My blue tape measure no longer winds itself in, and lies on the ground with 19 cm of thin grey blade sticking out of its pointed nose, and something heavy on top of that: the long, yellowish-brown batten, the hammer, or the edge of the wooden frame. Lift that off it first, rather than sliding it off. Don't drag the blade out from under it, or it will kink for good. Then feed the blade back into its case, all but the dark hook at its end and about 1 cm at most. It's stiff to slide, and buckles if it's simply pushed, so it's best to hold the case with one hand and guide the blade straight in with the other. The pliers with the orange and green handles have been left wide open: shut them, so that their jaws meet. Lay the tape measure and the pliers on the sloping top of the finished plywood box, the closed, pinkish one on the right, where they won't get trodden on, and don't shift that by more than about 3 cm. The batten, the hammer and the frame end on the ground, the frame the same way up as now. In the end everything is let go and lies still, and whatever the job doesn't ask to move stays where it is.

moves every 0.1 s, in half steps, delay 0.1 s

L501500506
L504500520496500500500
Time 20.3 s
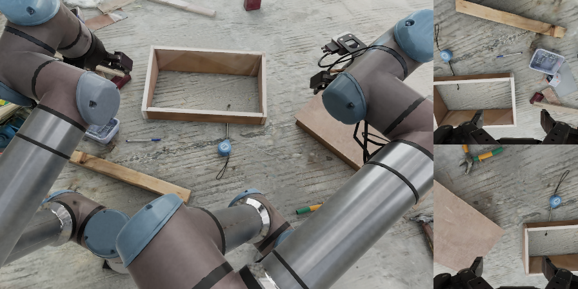C559 R578632372501589546401496510088 L432631387507588547401501513087

L511502543492498503500
L518506572488498503500
L523514604483498506500
L529528636477496507500
L530544666473496507500
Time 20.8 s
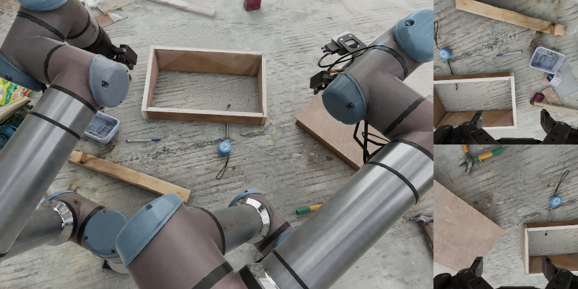C559 R578632372501589546401496510088 L434632395505590543401500512087

L529568692468496505500
L523596711466494506500
L516626724464494504500
L509606676472494503500
L501628677470494503500
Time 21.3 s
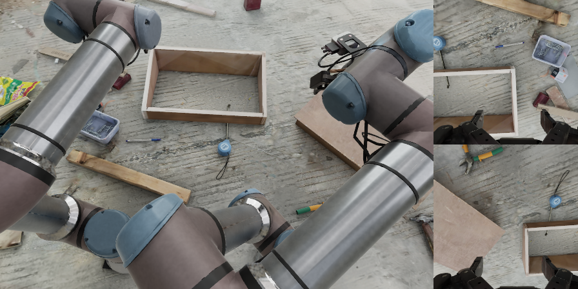C559 R578632372501589546401496510088 L438642423501596528400498510087

L495650678470494501500
L486680685468494501500
L485650644474496501500
L479666639474496501500
L474674628476496501500
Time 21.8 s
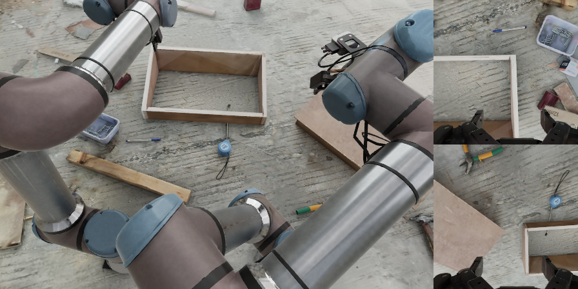C559 R578632372501589546401496510088 L437664449499599513400498507087

L471684622476494499500
L467682608476494499500
L469662590480496498500
L475626565484496498500
L482584540490498499500
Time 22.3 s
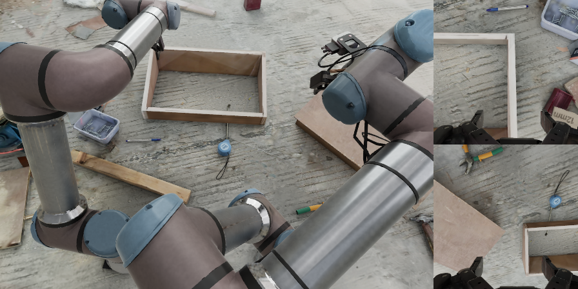C559 R578632372501589546401496510088 L433689466499600501400499505087

L490550523494498499500
L495526513
L497514506
L498506504
L498504502
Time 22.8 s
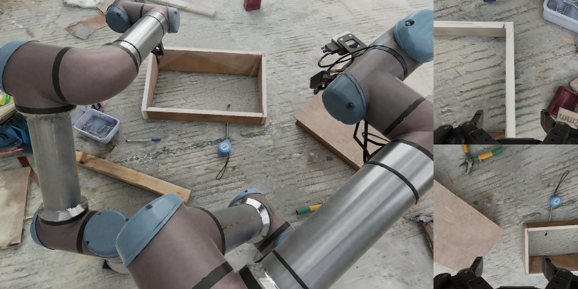C559 R578632372501589546401496510088 L432697470500600497400500504087

hold
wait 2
R502500504500494498500
R505498510498488496500
R508498515497480492500
R511498523495472488500
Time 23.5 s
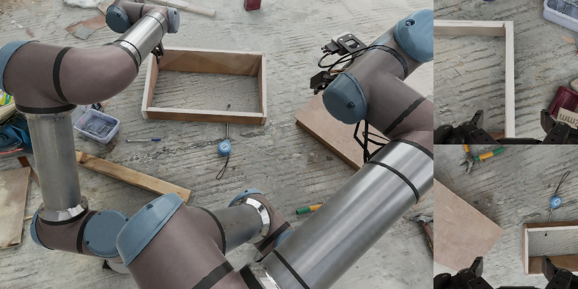C559 R579632372501589546400497508088 L431698470500600497400500504087

R513498531495464487500
R516498540492456483500
R517498548492448481500
R520500556492440479500
R521504566491432477500
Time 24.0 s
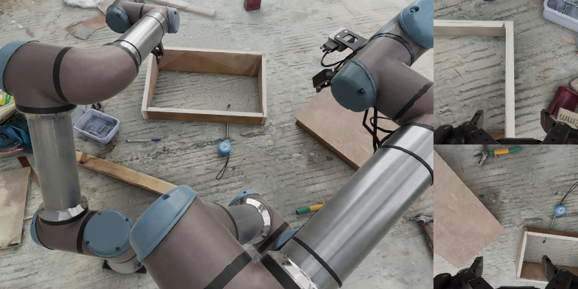C559 R580632377499590543401504488088 L431698470500600497400500504087

R522508574491426475500
R521514582489420473500
R520518590489414471500
R517524599489408469500
R516532607489402469500
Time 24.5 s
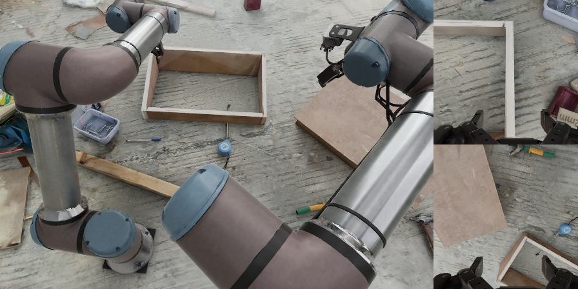C559 R584633388495593537414515451088 L431698470500600497400500504087

R510538614491398469500
R507546620491394471500
R502554627491392471500
R494564631489388473500
R488572634489388473500
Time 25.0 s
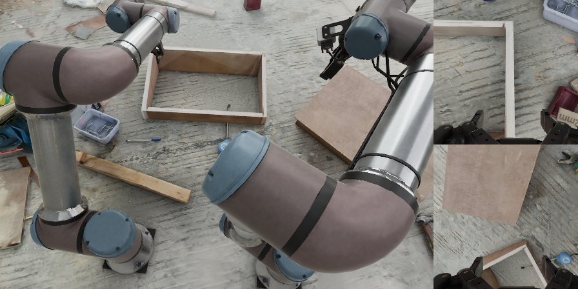C559 R585638403493595530448522417088 L431698470500600497400500504087

R481580637489386473500
R472588636489384475500
R466596636491384477500
R458602635492384479500
R452608632490386481500
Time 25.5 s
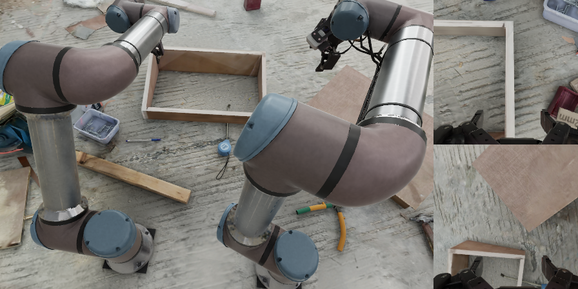C559 R583649423492598519507520402088 L431698470500600497400500504087

R447612626490388481500
R441616621490392483500
R438618615490394485500
R433618608490398485500
R432618600491402487500
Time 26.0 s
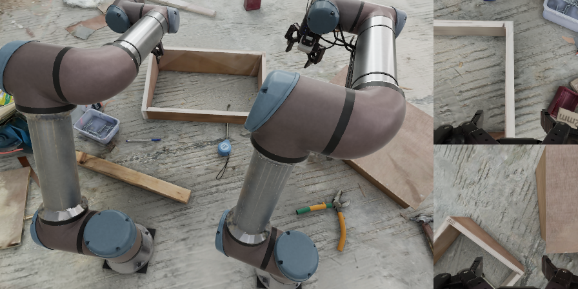C559 R575667443493599508565511425088 L431698470500600497400500504087

R431614592491408489500
R431610584493414491500
R434606574493420493500
R437598565493428493500
R442590557493436495500
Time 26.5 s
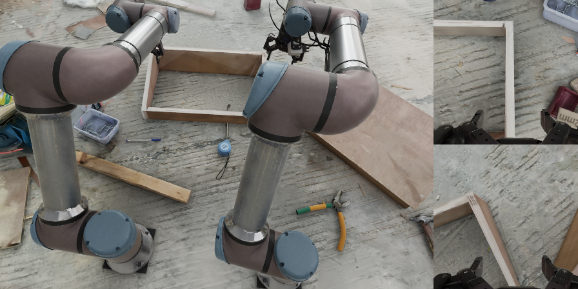C559 R565684457496600502593504463088 L431698470500600497400500504087

R449580546493444495500
R456568539494452497500
R465554530496462496500
R474540521498472498500
R483526514498482498500
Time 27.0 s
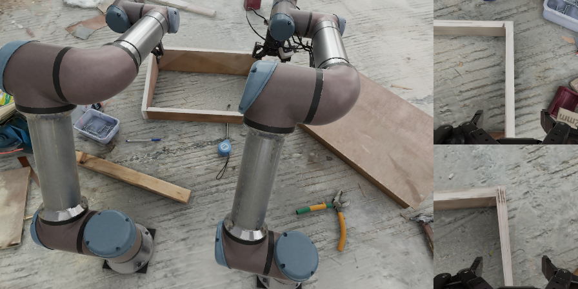C559 R557695464499600498600501490088 L431698470500600497400500504087

R491516507500490498500
R494508505
R496504502
R498502502
hold
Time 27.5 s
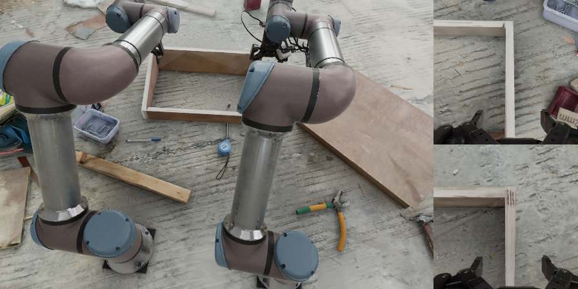C559 R556697465500600497600500496088 L431698470500600497400500504087

hold
hold
hold
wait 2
R500504502514502500463 L500508500500500500463
R498510502530502499463 L500516502500502500463
